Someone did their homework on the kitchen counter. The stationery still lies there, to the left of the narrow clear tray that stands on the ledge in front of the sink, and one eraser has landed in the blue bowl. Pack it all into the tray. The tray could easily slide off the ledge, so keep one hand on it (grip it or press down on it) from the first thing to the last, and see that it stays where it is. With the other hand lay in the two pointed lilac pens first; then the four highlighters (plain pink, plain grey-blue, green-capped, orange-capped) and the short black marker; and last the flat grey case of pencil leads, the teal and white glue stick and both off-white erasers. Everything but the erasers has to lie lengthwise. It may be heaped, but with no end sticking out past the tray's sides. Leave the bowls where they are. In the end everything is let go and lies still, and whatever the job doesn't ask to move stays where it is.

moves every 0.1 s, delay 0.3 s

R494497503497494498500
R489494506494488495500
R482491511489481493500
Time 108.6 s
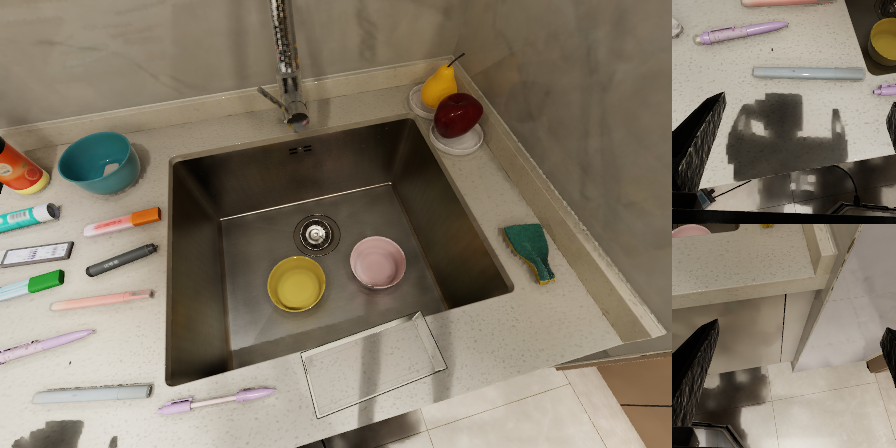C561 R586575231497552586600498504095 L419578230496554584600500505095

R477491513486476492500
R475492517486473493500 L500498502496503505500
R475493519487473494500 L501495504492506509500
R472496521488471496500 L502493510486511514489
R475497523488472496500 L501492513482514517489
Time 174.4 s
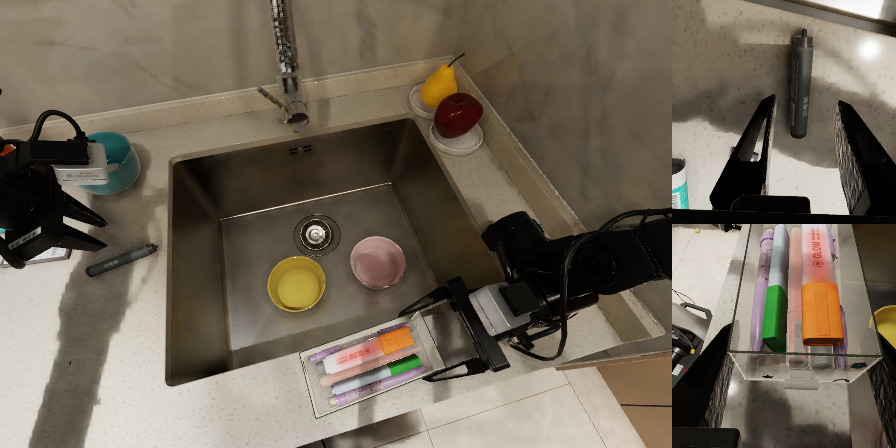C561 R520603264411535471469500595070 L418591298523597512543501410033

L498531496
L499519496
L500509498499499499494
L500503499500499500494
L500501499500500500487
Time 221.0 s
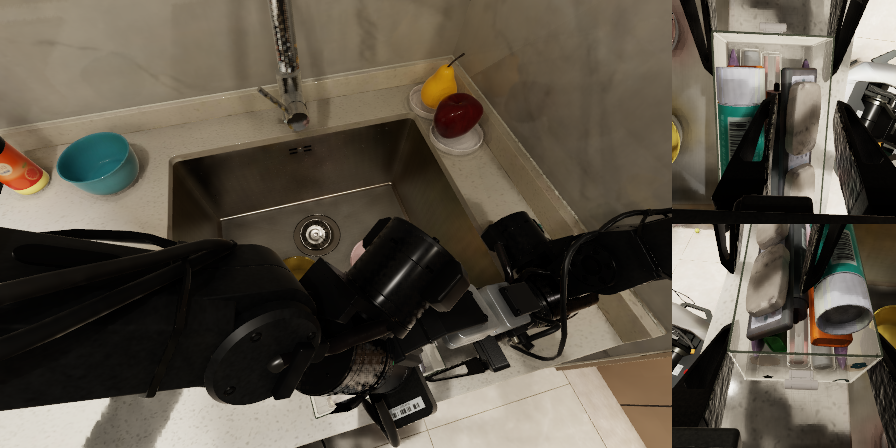C561 R520603264411535471469500595070 L517596259547588502531486406031

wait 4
L495485500
L490469500
L466463492503499502500
L446465486506499503500
L430476477506500504500
L427482476506499503500
L434487479506499502500
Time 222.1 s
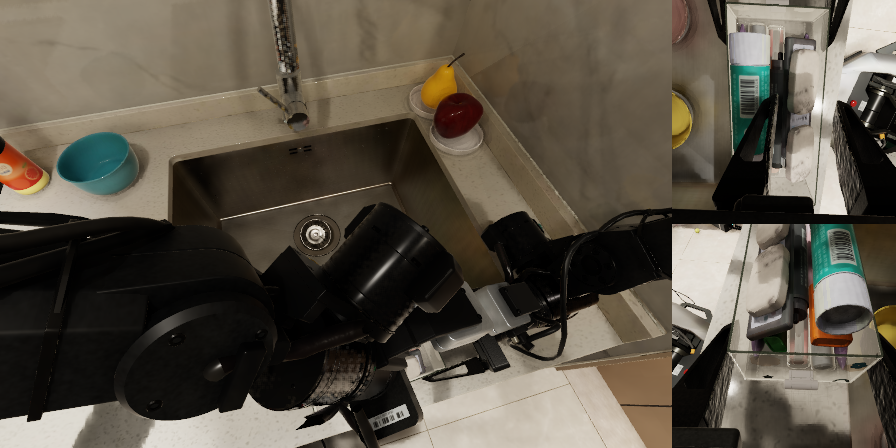C561 R520603264411535471469500595070 L509589257543590504531489406031

L443488482505499502500
L458490488503498500500
L469492491
L483495496
L493497498
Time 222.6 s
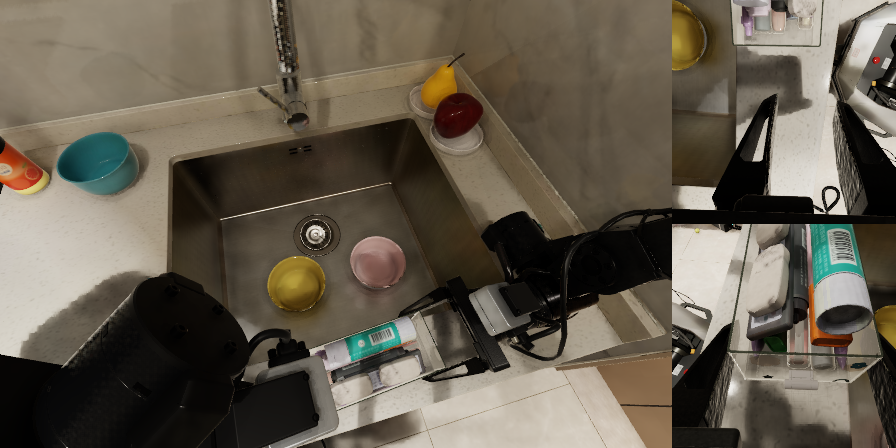C561 R520603264411535471469500595070 L480584246537592511531499405031

hold
hold
hold
hold
R500500500500500500525
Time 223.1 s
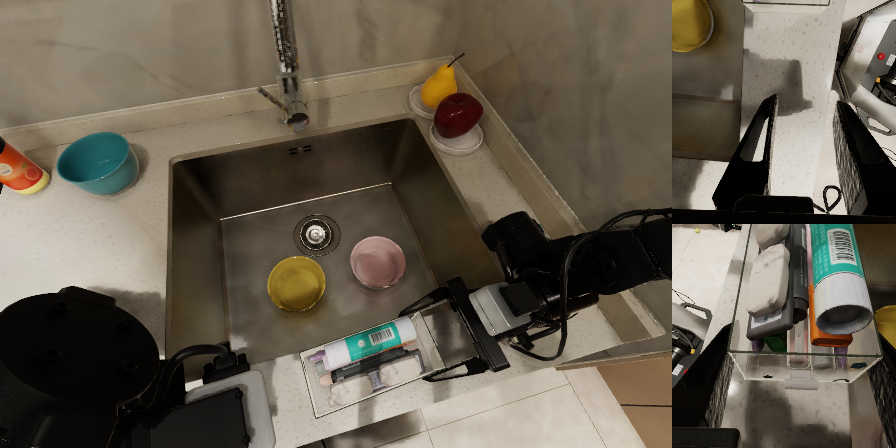C561 R520603264411535471469500595070 L473582245537592513532500405031

R500500500500500500525
R500500500500500500517
hold
hold
hold
hold
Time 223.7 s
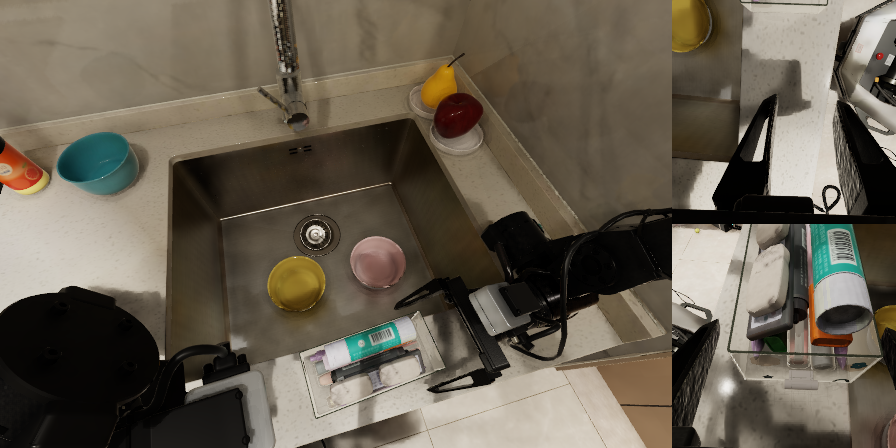C561 R520603264411535471469500595094 L473582245538592513532500405031

R506489501
R512479502
R516471505
R516467507
R513473506
R510479505
R506489503
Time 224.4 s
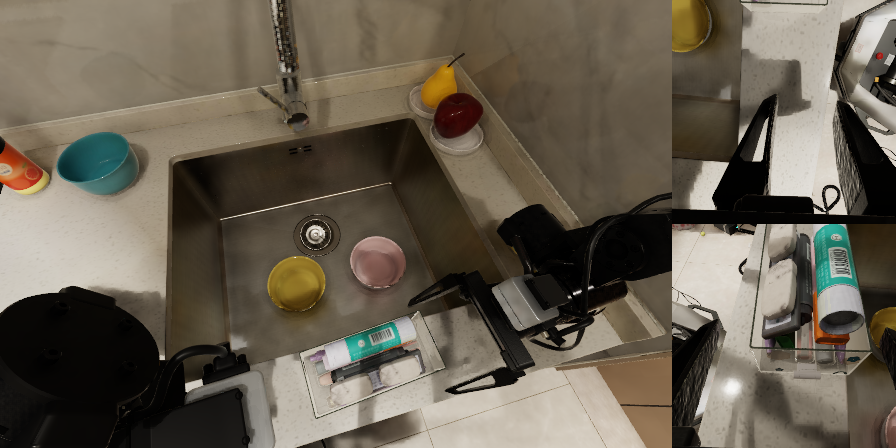C561 R524596264411534470469502595094 L473582245538592513532500405031

R502495502
hold
hold
hold
hold
